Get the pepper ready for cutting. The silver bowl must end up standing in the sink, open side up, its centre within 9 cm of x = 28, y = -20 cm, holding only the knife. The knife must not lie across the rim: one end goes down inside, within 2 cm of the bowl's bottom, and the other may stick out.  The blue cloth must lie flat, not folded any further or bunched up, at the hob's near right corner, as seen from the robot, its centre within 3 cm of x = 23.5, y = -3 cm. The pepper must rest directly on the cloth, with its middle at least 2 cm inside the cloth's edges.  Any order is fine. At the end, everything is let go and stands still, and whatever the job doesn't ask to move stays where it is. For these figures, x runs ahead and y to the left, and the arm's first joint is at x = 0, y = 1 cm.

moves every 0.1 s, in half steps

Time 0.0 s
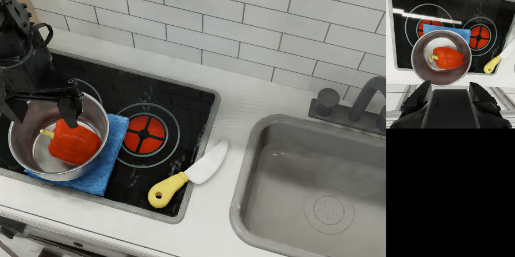C563 R457637323512599491402513514056

R499504502501482503500
R499516497496460505500
R500524500497434508500
R499530502497414509500
R501534498496410511500
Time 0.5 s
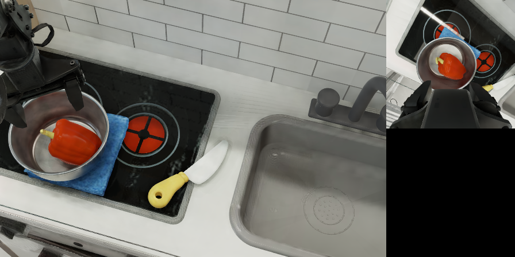C563 R456639326508600501409508460056

R501534498496408511500
R503538497494414511500
R501544496494418511500
R508552490491444508500
R509558484491470503500
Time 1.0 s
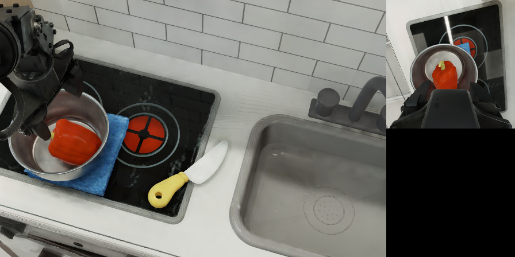C563 R456646328499600506454505411056

R503536486492486499500
R496514486492494499500
R496506488494498500500
R495508490
R497510489494498498500
R497510489494498498500
R497510489494498500500
R497510489494498500500
R497510489
R497510489494496498500
R497510489494496498500
R498510487494498498500
R497510489494498498500
R497510489494498500500
R497510489494498500500
R499524483494500498500
R496538480494502498500
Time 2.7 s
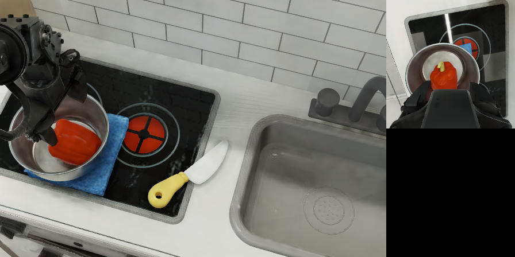C563 R457649328499600506456505410056

R496552480494502500500
R498560480492500499500
R494556473490498499500
R490552467490496499500
R494528479492498499460
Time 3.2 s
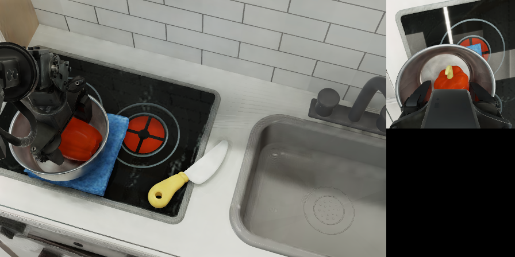C563 R456659327499600506455505411052

R499504491492500499460
R499500496494500500460
R498504493496498499460
R497490489494498498460
R497474489494498500460
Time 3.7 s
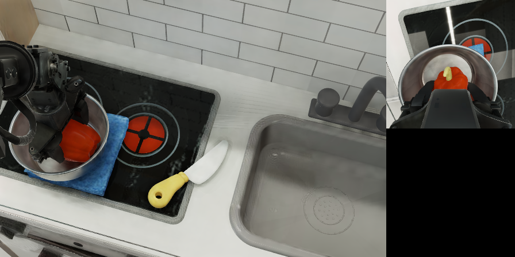C563 R456659326498600504456503410046

R499448491
R498434493
R503442492499500497490
R506460489499504496490
R503486491497502497490
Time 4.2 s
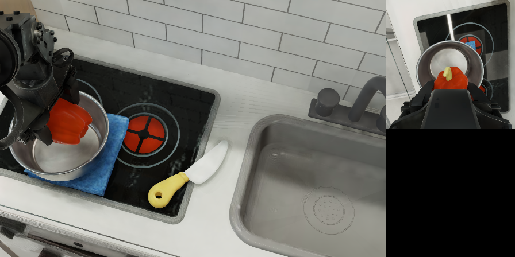C563 R456644326498600505455503411046

R497502495494496498490
R499508496494496500490
R501510492494498500490
R499510491494498498490
R499510491494498498490
R499508491494498498490
R499510491494498498490
R499508491494498498490
R499508491494498500490
R499508491494498500490
R499510491494498498490
R499510489494498498490
R499508491494498498490
R501510492494498498490
R509510497492514499490
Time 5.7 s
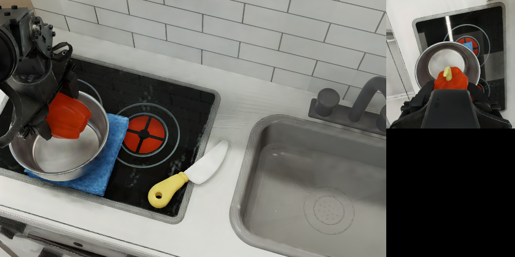C563 R456643327498600506454504411046

R517510506494530500490
R534510518494558498490
R547512524494578500490
R556514529494584500490
R558516528491586501490
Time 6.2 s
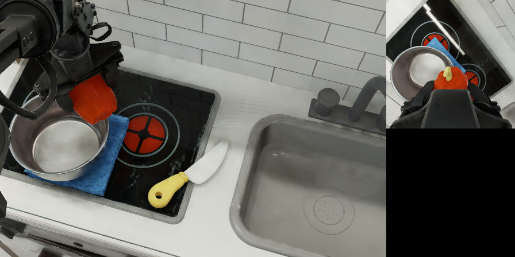C563 R466643335499600507412503453046

R558530530491586501490
R558542530494586500490
R558554528493586502490
R558558528493584502490
R546566522494566500490
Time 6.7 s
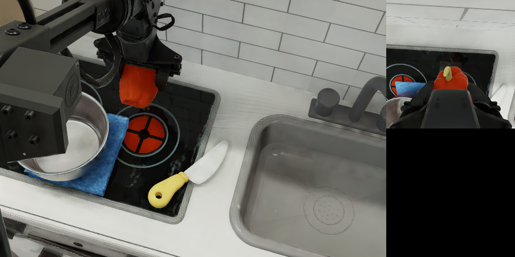C563 R481651344500600506404499528046

R534570513494548500490
R518566497493528502490
R510560489496514501490
R501530490494504500514
R492508493491496501510
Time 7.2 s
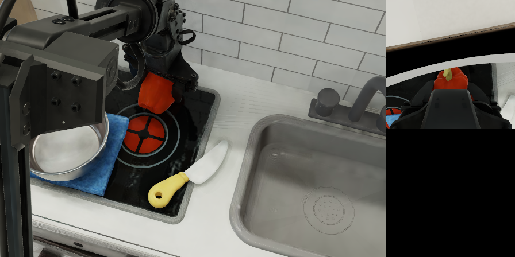C563 R485660347501600507411498545047

R492504491491496501509
R492508491494498500500
R493512489494498500500
R493512489494498500500
R492510491494498500500
R493512489494498500500
R495512490494498500500
R495510490494498500500
R495510490
R495510490
R494510492
R492510491
R492512491494498500500
R495510490494498500500
R495488490
R493466489494500500500
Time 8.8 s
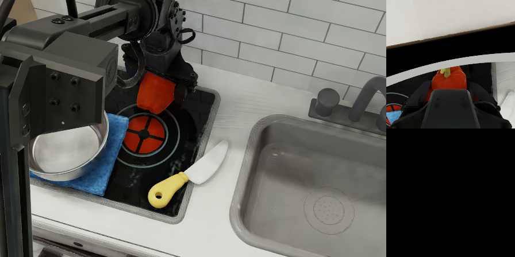C563 R485660346500600504411498545055

R482456485492536499470
R471452480492570499470
R463472477490576499482
R458490475487576500500
R458502469485578501500
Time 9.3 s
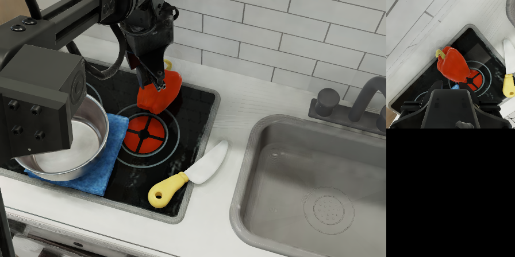C563 R480649343500600501458499591026

R458504469485578499500
R458506469485580499500
R455506470485578501500
R457506471487580502500
R458506469487580502500
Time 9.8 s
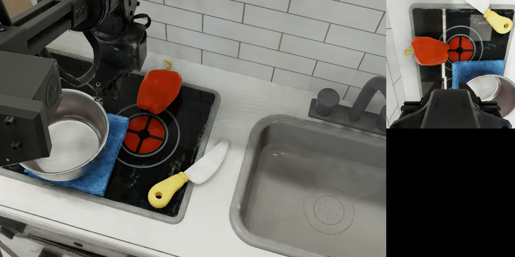C563 R472648338495600496535506594026

R460510470487574502500
R463514473487566500500
R472524478489544501500
R480534483491522501500
R488528485492510499500
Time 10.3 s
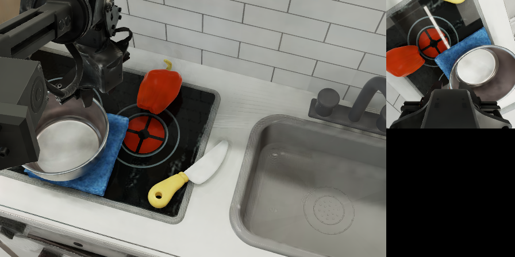C563 R466649336490599496571510570026

R491520484492500499500
R492514487494498500500
R492514487494498500500
R492514487494498500500
R493512489494498500500
R494512487494498500500
R494512487494498500500
R492514487494498500500
R492514487494498500500
R491512489494498500500
R492512487494498500500
R494512487494498500500
R492530487494498500500
R492544487494498500500
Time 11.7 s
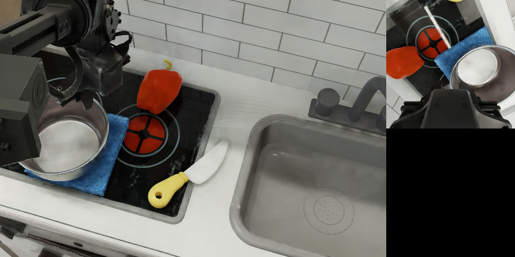C563 R466651336490599497572509569026

R486556478489496501500
R480560470489494501500
R487532481491496501474
R499504491492500499474
R501498496494500498488
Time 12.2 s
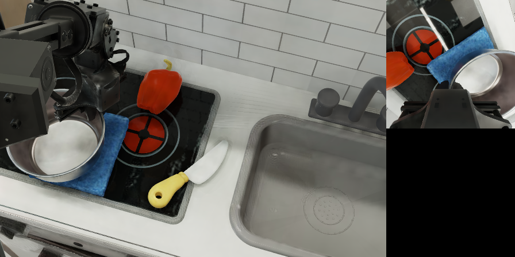C563 R464657334489599493572513568008

R498508493496498499493
R498508493496496499493
R499510491494496498493
R498488493
R497466491
R500458487496500499494
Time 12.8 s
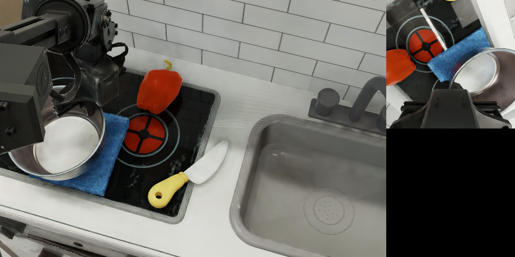C563 R464653334489599493571513569007

R502456488499502497494
R501480492
R499500497496496499494
R497508495494496500494
R496510492492498499494
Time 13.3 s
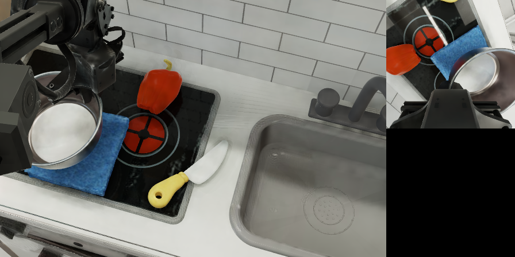C563 R465648335490599495572510569007

R497510489492500499494
R497510489494498500494
R497508491494498500494
R497510489492498499494
R497510489494498500494
R497510491494498500494
R499508491494498498494
R499508491494498498494
R497510491494498500494
R499510491494498500494
R497510491494498498494
R522510486494484498494
R544508483494468498494
R586508476495448496494
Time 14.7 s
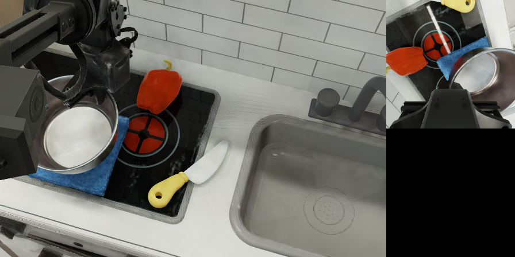C563 R468647334491599495563509577007

R614508473497430497494
R631512468494426498494
R629514467494428498494
R629522467492426497494
R629526467492428499494
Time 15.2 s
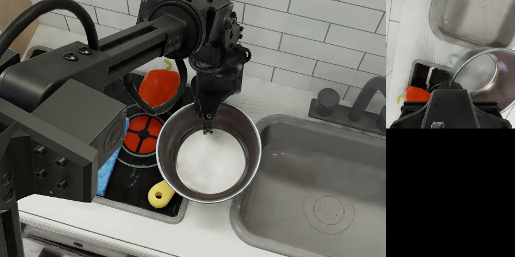C563 R500648330502600493497507600007

R622538469491434501494
R613546470490438499494
R574568474492458499494
R537582483493480502494
R508584488492490504494
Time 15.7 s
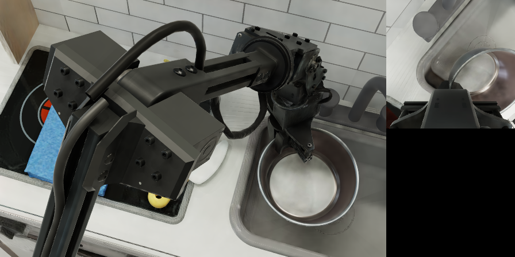C563 R523661325508599492455511588007

R498582493493496502494
R494568487
R494558485496500501494
R492528491496500501515
R493504496495496503515
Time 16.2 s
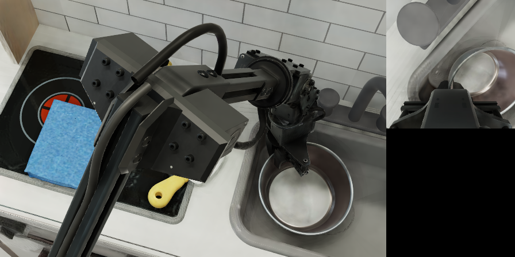C563 R524670326510599492453511588014

R492506493494496504512
R492508493495498503500
R492510493495498503500
R494508494
R492510493495498503500
R492510493495498503500
R492510493495498503500
R492510493495498503500
R494508492
R494508494
R493508496
R493506496
R493506496
R494508494
R493506496
R495508496
R496506494
R493506496
R493508496
R493484496
R491460495
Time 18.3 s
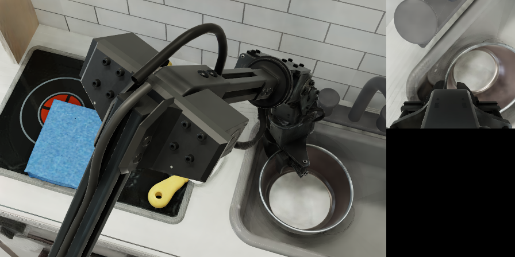C563 R524670325509599491453512588021

R453444482501490504515
R415436472506482506515
R383458459508478509509
R371474463510472508500
R372490461510472508500
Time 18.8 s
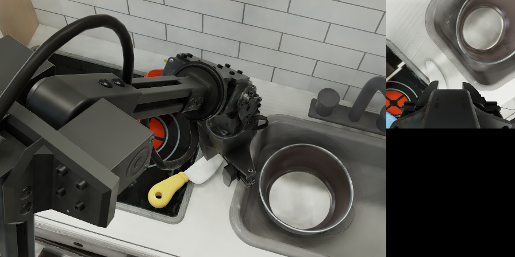C563 R502658317504600498441504580036

R382496463510474508500
R422514474504482506500
R459530484501488503500
R482524492
R486512491
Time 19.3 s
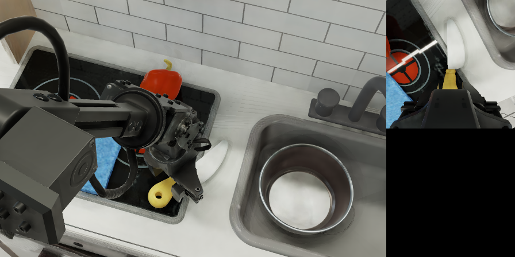C563 R489660314502600504433499574036

R491506495
R493506496
R493504496
R491506495
R493506496
R493504496
R491506495
R491506495
R493504496
R493504496
R493506496
R493504496
R493504496
R500516500497494501500
R505528504497490501500
R503538499497494501500
R497540495
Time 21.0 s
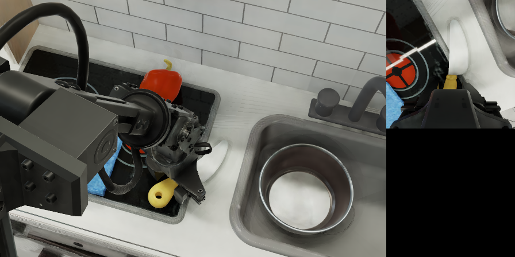C563 R490665314502600503429499571036

R495520496497500501464
R496504499497498501464
R492506497497496503478
R491508495495498503478
R493508496496498501478
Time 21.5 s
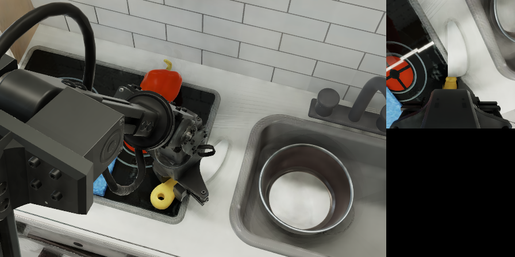C563 R491665314502600504429499571023

R493508496
R492490497
R493472496
R495462496500500500490
R497460495
R496478499
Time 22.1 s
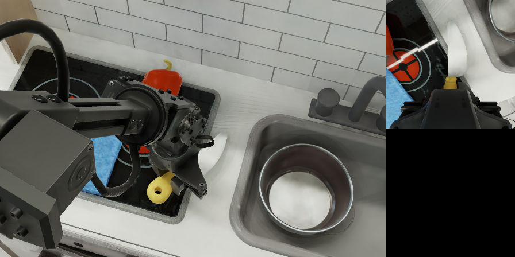C563 R490659314502600504429498570023

R497496503497498501490
R496504499
R496502499
R497504497
R497502497
R495504496
R495504496
R497502497
R497502497
R495504496
R495504496
R497502497
R497502497
R497502497
R522502499509486499490
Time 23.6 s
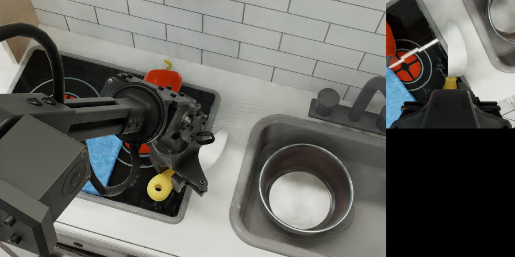C563 R490658315501600504427498568023

R546500501518472496490
R588498502532460492490
R570498498525472494490
R580500495525476494490
R561502499521472494490
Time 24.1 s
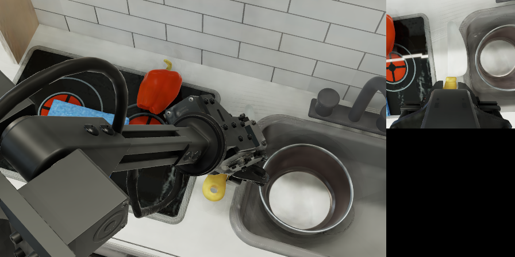C563 R504656316502597525408491538023

R584508494527474488490
R565508496523474489490
R593512493530470485490
R586538495531464483490
R582564489525476487490
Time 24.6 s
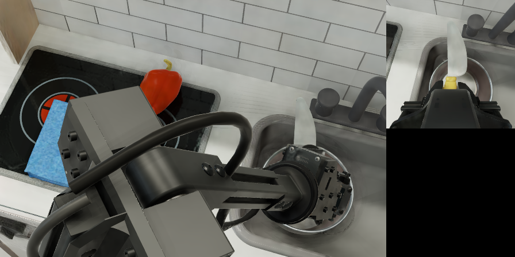C563 R527660316506586551400503506023

R535580489511490499490
R510584495
R495570490
R494556487496502501490
R498524493497502501514
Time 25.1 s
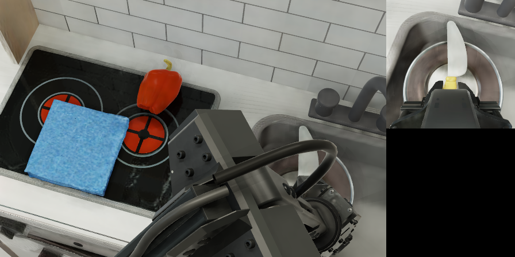C563 R530674315504583555400503503023

R499498502499498502509
R497502501497498501507
R498504499
R498504499
R496504501
R496506499
R496506499
R496504499
R496504501
R496504499
R496504499
R496504499
R496504501
R496506499
R496480499
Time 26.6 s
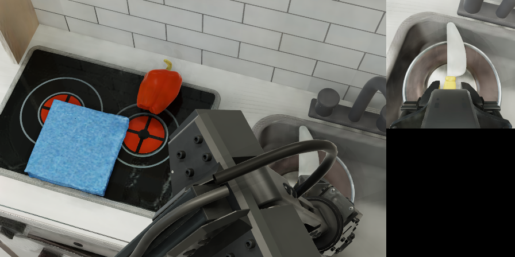C563 R530674315503584554400502503032

R496456499
R478420503494502500500
R458396505489504503500
R413424513480504504500
R377460522471506505500
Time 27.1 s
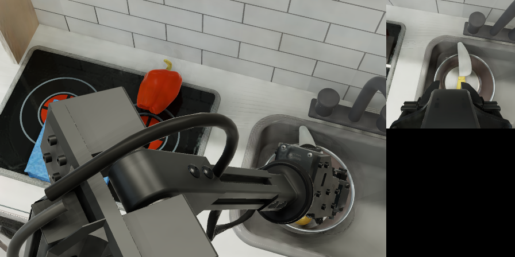C563 R520656316504589545401499511032

R354484521464506507500
R354488521465506505500
R357492524466504501500
R355500525466502501500
R363506520468502502500
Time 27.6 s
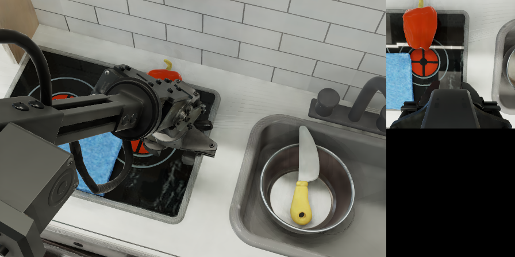C563 R486655322502599515404498527032

R366510516469500504500
R406528509480498502500
R443544506492496499500
R480530497494496500500
R501504496494496500500
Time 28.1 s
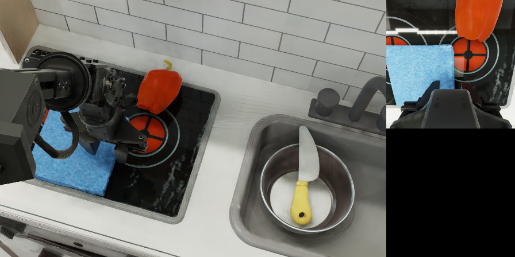C563 R470660324500600504404499528032

R505496497
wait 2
R501502496
hold
R503516497500502500500
R503530497
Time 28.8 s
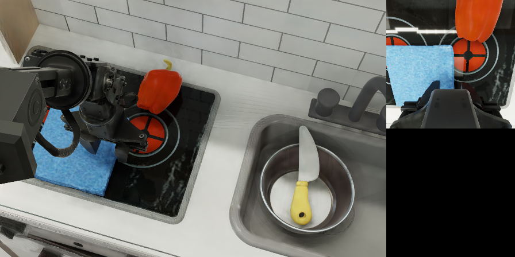C563 R470660324500600503404499527032

R500540487497506501500
R499542478496508501500
R500520487497504501468
R502500501498498499468
R501500498498498499482
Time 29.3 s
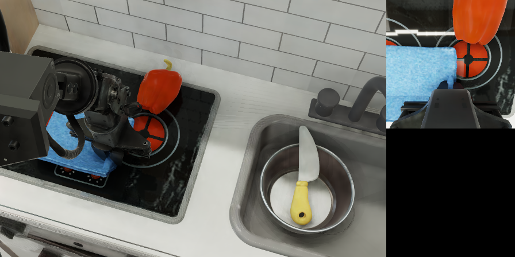C563 R471664324500600505404499528009

R499504497497500501492
R497504495497500501492
R497506495498500499492
R500484494498502499492
R501464490498504499492
R499474496498502499492
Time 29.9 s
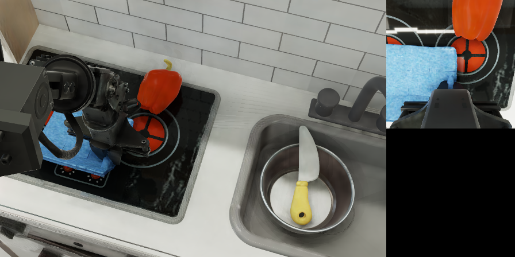C563 R471662323500600503404499528009

R499492504500498500492
hold
hold
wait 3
R523502489
R547502480
